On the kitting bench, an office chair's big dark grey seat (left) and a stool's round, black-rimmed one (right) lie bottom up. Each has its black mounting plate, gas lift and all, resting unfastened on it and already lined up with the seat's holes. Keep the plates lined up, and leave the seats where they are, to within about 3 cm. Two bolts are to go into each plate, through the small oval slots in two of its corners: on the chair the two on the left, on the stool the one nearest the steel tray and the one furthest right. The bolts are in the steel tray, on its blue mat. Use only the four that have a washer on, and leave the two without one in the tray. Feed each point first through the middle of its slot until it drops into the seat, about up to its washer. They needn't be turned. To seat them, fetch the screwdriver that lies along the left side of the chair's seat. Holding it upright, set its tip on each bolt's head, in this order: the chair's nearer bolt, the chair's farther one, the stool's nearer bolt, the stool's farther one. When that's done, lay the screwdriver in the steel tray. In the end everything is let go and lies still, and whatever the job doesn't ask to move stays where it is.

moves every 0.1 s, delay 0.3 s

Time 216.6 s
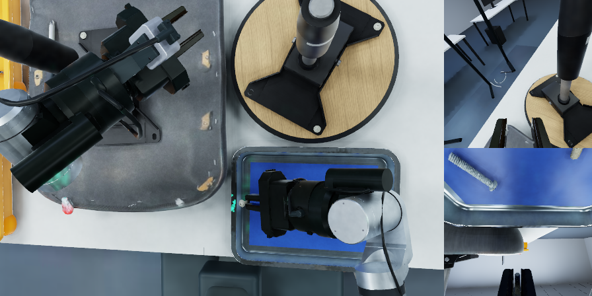C601 R477691209422562493507498400004e534638151 L469635274569545556548529417024e361604228

L502553423488514506500e507504502
L496547425488513506500e506503502
L491540432489511505500e505502501
L488532438489510504500e504502501
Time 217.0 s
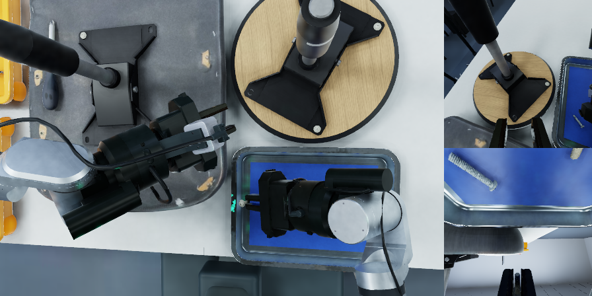C601 R477691209422562493507498400004e534638151 L474660242575559531527516405024e365605229

L486526447491509504500e503501501
L487520458493507504500e503501501
L490514469494505503500e502501501
L494507482496503502500e501500500
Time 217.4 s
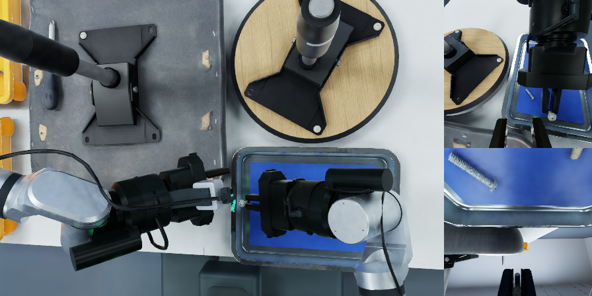C601 R477691209422562493507498400004e534638151 L469674217573567511513503401024e366606229

L497502493e500500500
L499500497
hold
hold
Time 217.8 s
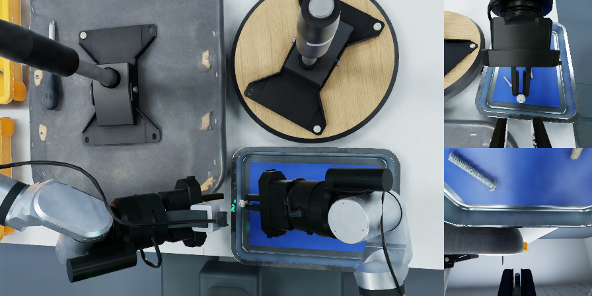C601 R477691209422562493507498400004e534638151 L467677209572570504508498400024e367607229

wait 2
L509510501e509509500
L527527501e528523499
L533529499e533526499
L519514498e518514498
L505502500
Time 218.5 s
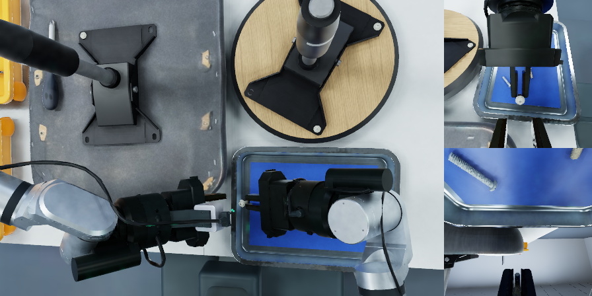C601 R477691209422562493507498400004e534638151 L471682210571570504508498400024e370609229

hold
hold
hold
L501500500500500499476
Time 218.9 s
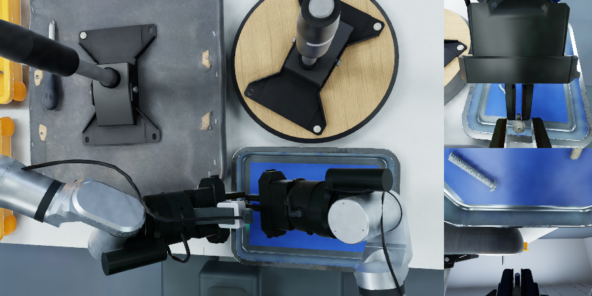C601 R477691209422562493507498400004e534638151 L476686209571570504508498400024e376614229

L500500500500500500476
L500500500500500500488
L500500500500500500488
L500500500500500500488
hold
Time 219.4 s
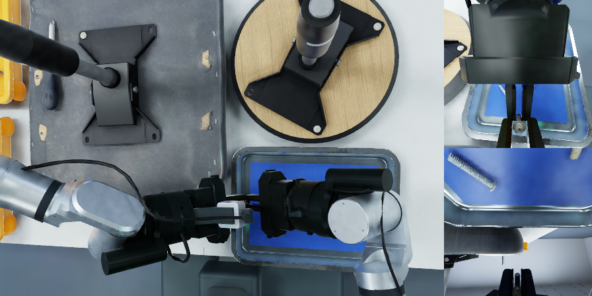C601 R477691209422562493507498400004e534638151 L476686209572570504508497400013e376614229

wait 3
R500500500500500500540
R500500500500500500540
R500500500500500500529
R500500500500500500509
hold
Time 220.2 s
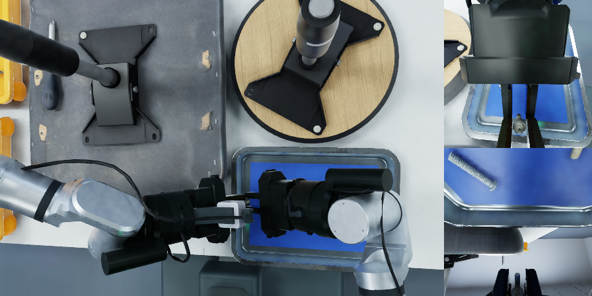C601 R477691209422562493507498400024e534638151 L476686209572570504508497400013e376614229

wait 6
L495501502498497501490e496500499
L481503508493491504490e485495498
L461504515485481507490e472487496
L445502519479473510490e460480493
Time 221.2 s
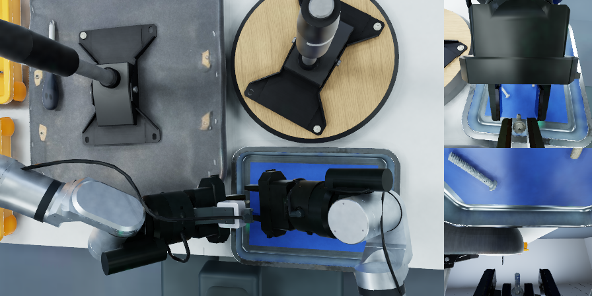C601 R477691209422562493507498400043e534638151 L475686209571570504509496400013e374613228

L434499518476467511490e453474489
L429495513474463511490e451469484
L427491506474462511490e452465479
L431486500475462511490e456464475
